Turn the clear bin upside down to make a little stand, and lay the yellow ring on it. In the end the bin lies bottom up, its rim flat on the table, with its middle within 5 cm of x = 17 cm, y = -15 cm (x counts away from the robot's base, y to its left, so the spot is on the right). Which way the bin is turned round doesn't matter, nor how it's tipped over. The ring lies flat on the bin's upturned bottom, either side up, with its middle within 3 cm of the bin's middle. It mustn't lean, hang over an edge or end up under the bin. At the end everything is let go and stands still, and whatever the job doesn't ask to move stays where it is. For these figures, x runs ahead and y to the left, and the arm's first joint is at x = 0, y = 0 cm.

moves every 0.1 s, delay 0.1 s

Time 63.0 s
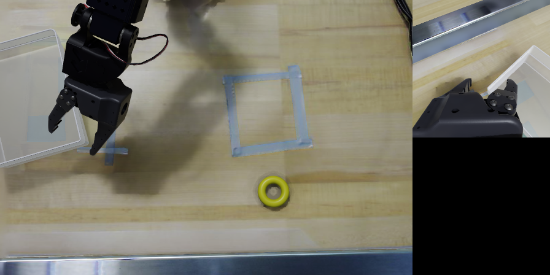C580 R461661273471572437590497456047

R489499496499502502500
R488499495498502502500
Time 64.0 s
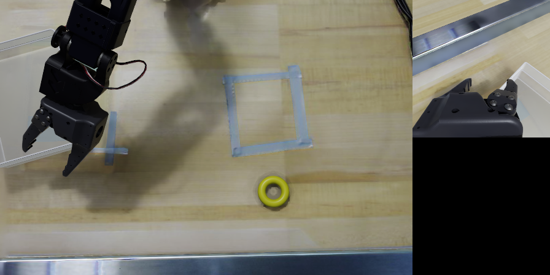C580 R453661268466568435588499452047

R497499502
R497499502
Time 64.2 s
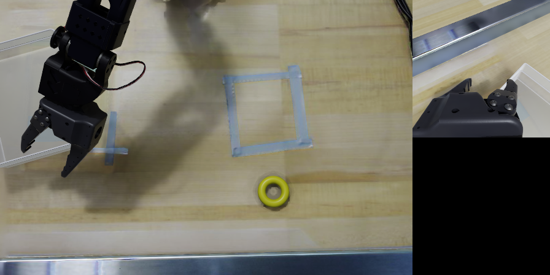C580 R453661268466568435588499452047

R497499502
R497499502
R498499501
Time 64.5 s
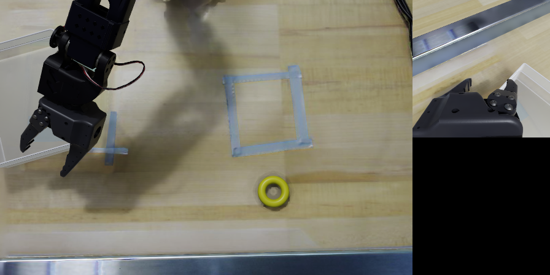C580 R453661268466568435588499452047

hold
hold
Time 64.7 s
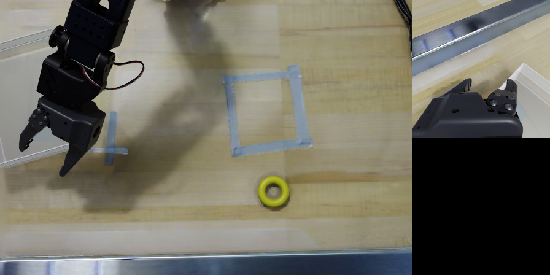C580 R453661268465568435588500452047

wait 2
R497506503500502500500
R494510504499503500500
R495513505501503499500
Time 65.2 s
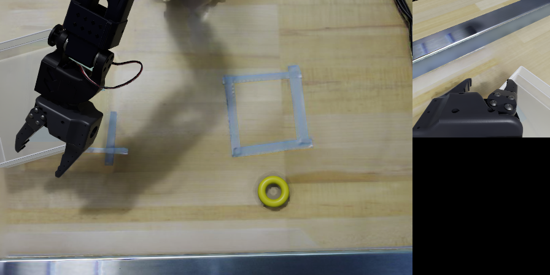C580 R451661268463566434587500451047

R499512504
R500510502
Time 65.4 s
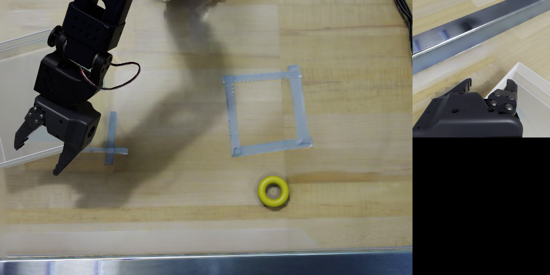C580 R450663269463566435587500450047

R500510502
R501510501
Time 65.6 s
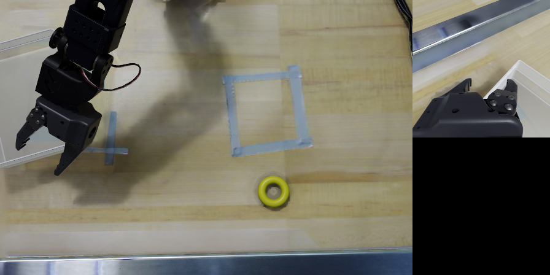C580 R450665269462566435586500450047

R501510502
R501509501
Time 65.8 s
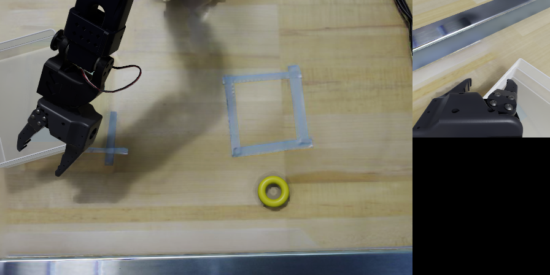C580 R450666269462566435587500450047

R501506501
R501504501
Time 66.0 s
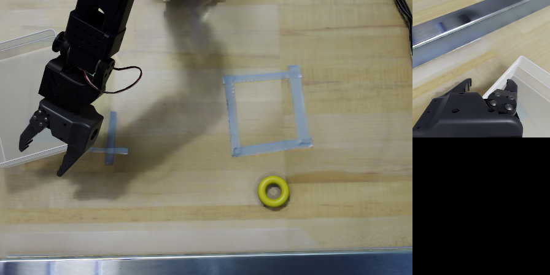C580 R450667269463566435587500450047

hold
R501502501
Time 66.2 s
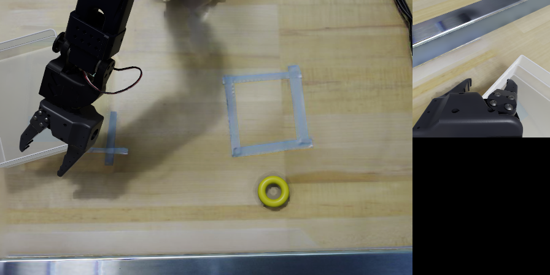C580 R450667269463566435587500450047

R501502501
R501502501
hold
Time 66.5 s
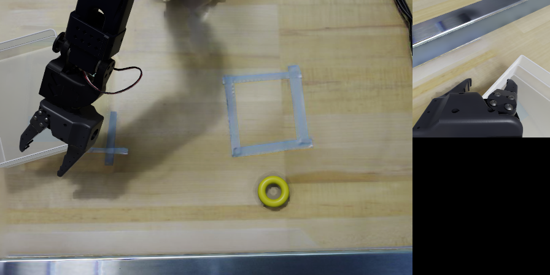C580 R450667269463566435587500450047

hold
hold
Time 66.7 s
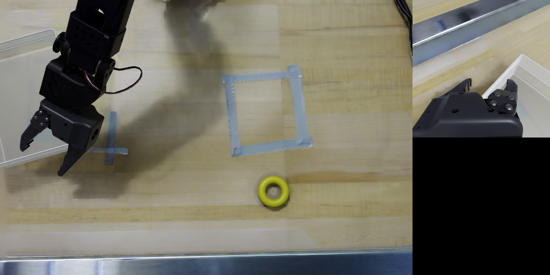C580 R450668269463567435587500450047

hold
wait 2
R500500500500500500460
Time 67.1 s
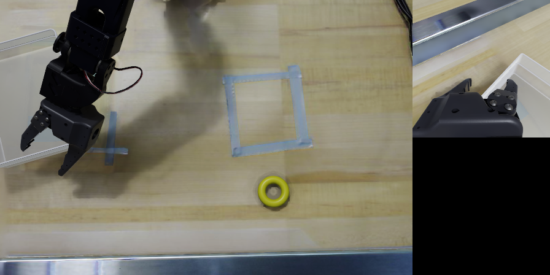C580 R450668269463567436587500450047

R500499500500500500460
R500500500500500500465
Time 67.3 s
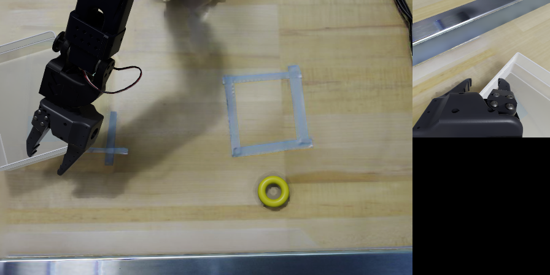C580 R450668269462567436586500449026

R500500499500500500484
hold
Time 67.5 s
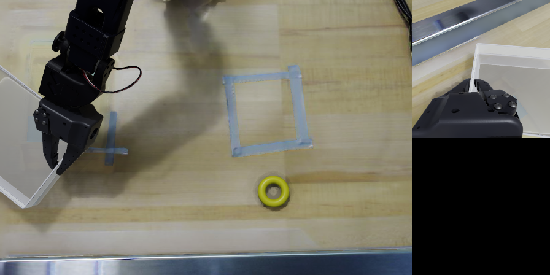C580 R450668269462567436586500449003

hold
hold
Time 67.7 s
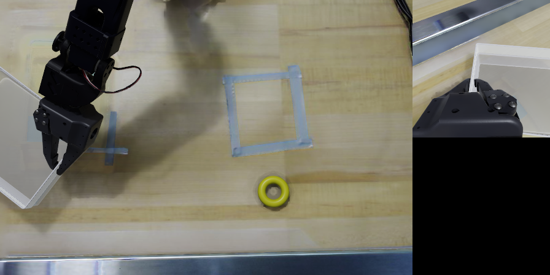C580 R450668269462567436586500449003

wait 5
R500488504499496506498
R500475507497493513498
R500471511491494516498
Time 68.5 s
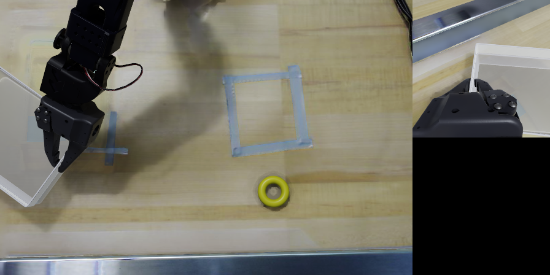C580 R451667271462566435588504452003

R499474513486497518498
R499478517486499518498
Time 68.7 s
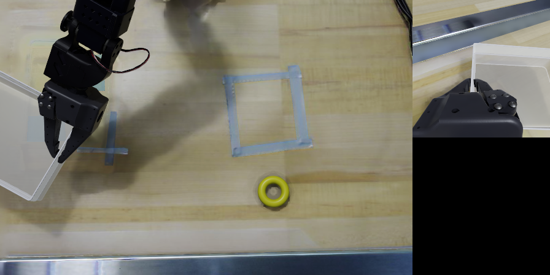C580 R451661274457554428589512455002

R500480517487500517499
R500480517487500518499
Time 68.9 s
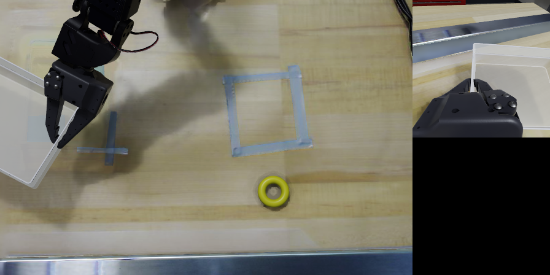C580 R452659277453547425588516455002

R499479517487501519499
R499485510491501511499
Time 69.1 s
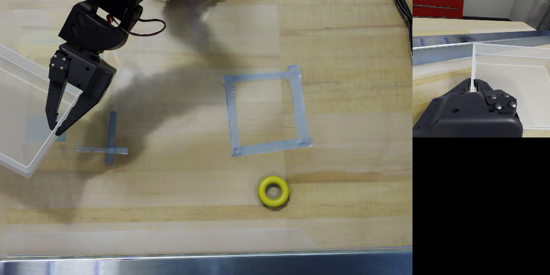C580 R452656280448534421586523454002

R499491502496501504499
R499493499497500503499
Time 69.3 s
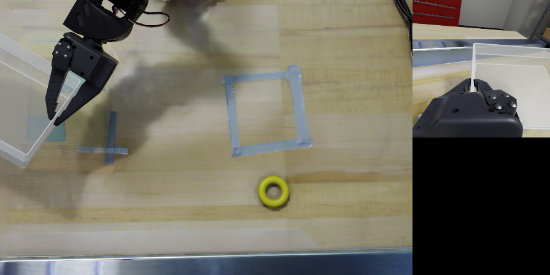C580 R452655282446529421584525452002

R498493499497500503499
R498493499497500502499
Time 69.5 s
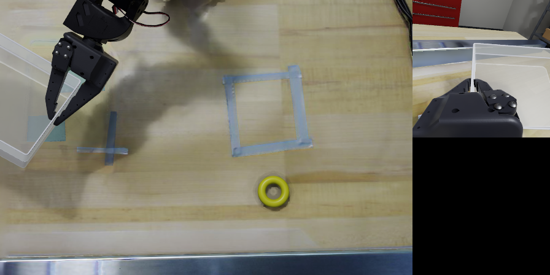C580 R452654282446528421584525452002

R499495500
R499495500
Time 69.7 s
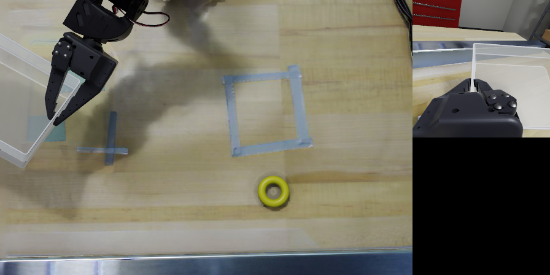C580 R452654282446528420584525452002

R498497500
R499497500
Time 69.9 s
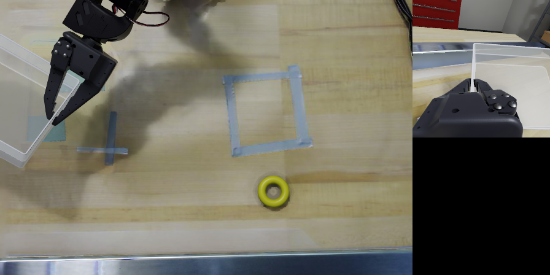C580 R451653282446527420584525452002

hold
hold
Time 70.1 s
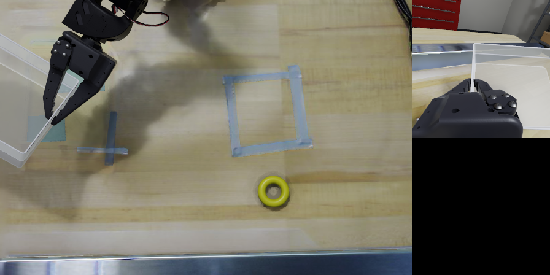C580 R451653282446526420584525451002

hold
hold
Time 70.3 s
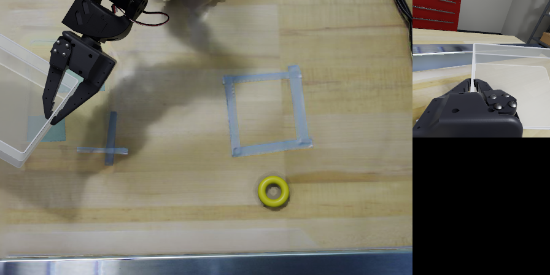C580 R451653282446526420584525451002

hold
R500500500514494519499
R500501500528489538499
R501501500531487543499
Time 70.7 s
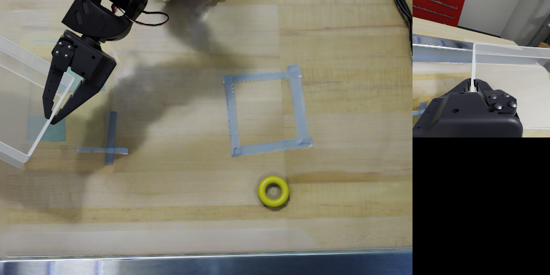C580 R451653282445526420579549462002

R500502500531488542499
R500503501532488542499
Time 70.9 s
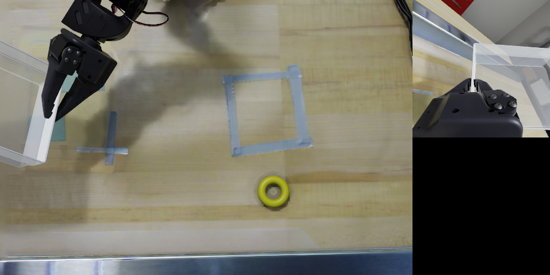C580 R451652282445525420553584490002

R500502500532488542499
R501501500532488542499
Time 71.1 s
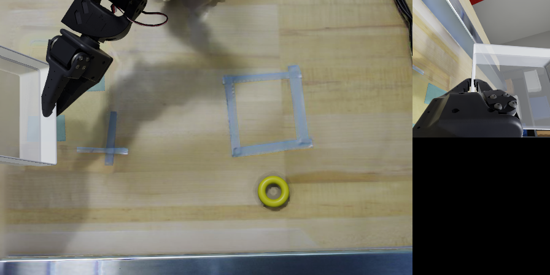C580 R451653282444525421531595509002

R500502501532488542499
R500501501532488542499
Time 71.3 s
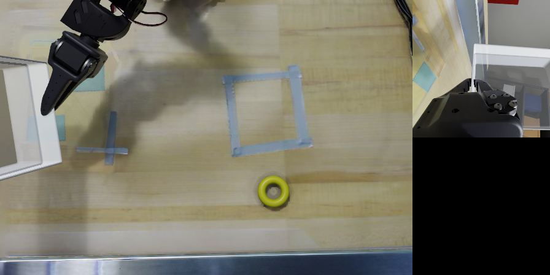C580 R451653282444526421497595533002

R500501500532488541499
R500501500532488541499
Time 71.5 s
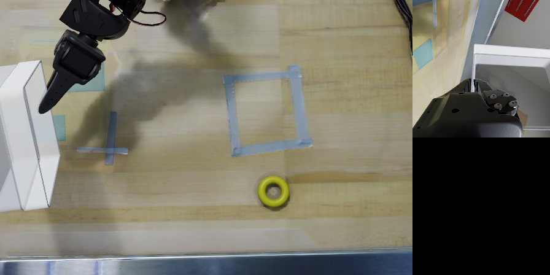C580 R451653282443525422457572555002

R500500500532488542499
R493504510522497528499
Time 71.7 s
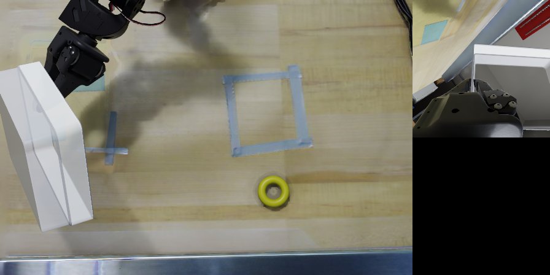C580 R451653282442525422438548562002

R486508521510506515499
R484512526508510510499
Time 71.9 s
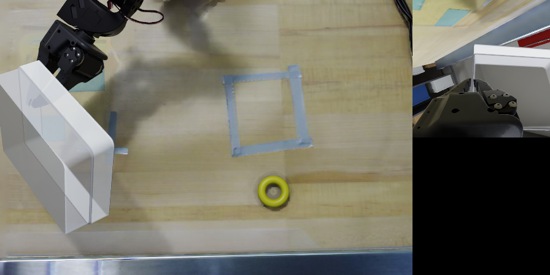C580 R449653284438524425431528566002

R485513525509510509499
R486512524509509508499
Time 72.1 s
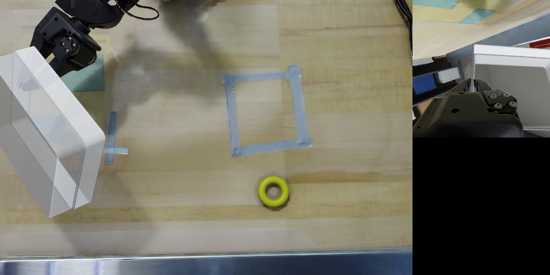C580 R446656290431522431434519572002

R489511520508508507499
R492509516506506505499
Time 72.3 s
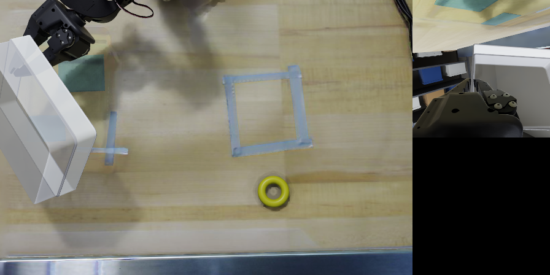C580 R442657294425521437437510577002

R496506508503503501499
R498507506501502500499
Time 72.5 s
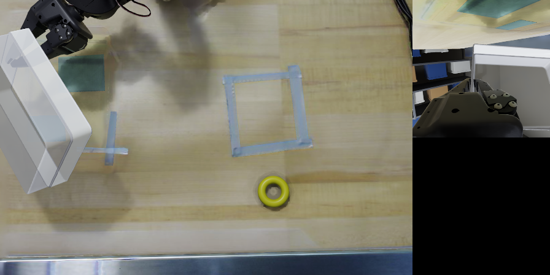C580 R441659297422521441440505580002

R499509506501502501499
R498509507502503500499
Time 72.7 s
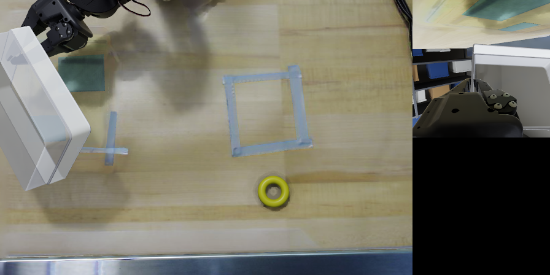C580 R441660298421521442441504581002

R497505505
R497505505500502501499
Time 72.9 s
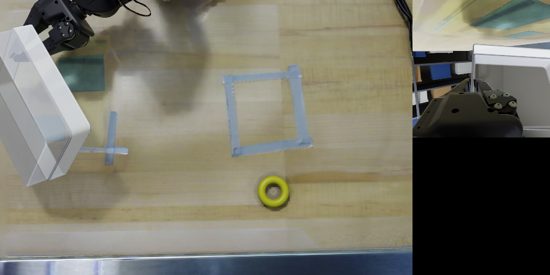C580 R440662300420522444443503582002

R498505504501502501499
R498506504501502501499
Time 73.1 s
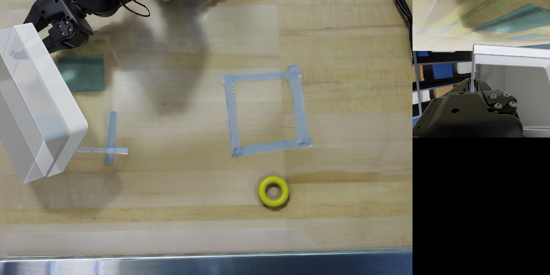C580 R440663301419522445444501583002

R498504503
R499502501
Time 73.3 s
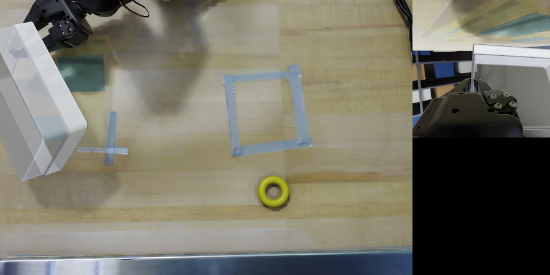C580 R439664301418521446445501584002

hold
hold
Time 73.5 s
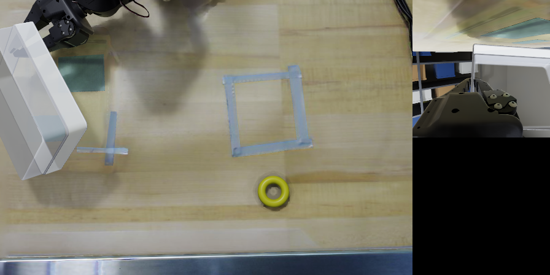C580 R439664302418521446445501584002

hold
hold
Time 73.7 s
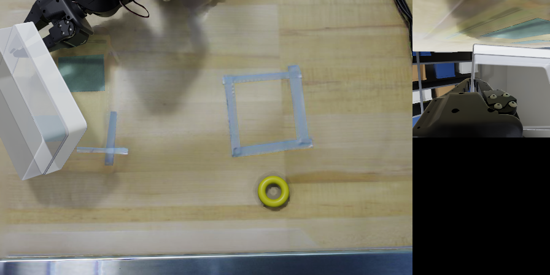C580 R439664302418521446445501584002

hold
R506505504504500493540
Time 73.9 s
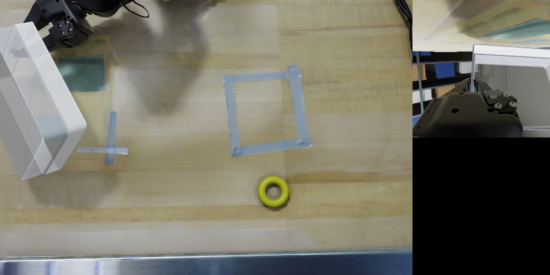C580 R439664302418521446445501584002

R512509508509501487540
R517512511511501482540
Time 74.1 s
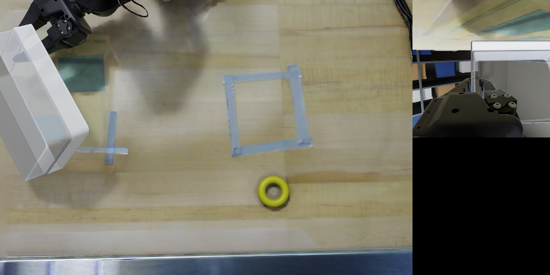C580 R440664302419527448446501584030

R517513511511501482537
R518513511511500482525
